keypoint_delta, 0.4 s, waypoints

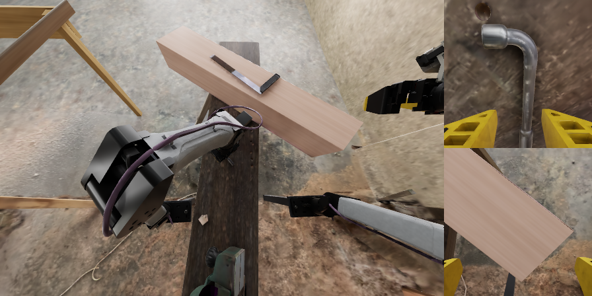R 440 262 213, -1 89 47, 100 -1 4, 94. L 20 537 152, -2 100 -3, 75 3 66, 37. Camera 565, 2 95 32, 100 -3 0

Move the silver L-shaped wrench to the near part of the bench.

R500500500 L502515503501499502508502507
